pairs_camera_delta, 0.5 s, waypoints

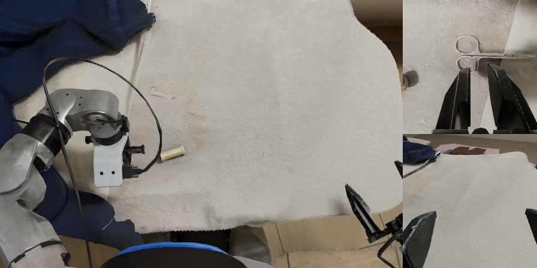R 268 69 530, -39 -78 48, 92 -38 12, 82. L -159 61 699, 2 57 82, -100 6 -1, 13. Camera 710, 0 -25 -97

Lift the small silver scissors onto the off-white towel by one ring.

R: position x=+0 y=+0 z=+0 | L: position x=+0 y=+4 z=+7 rotation rx=-0.3 ry=+0.0 rz=-0.2 grip=-1
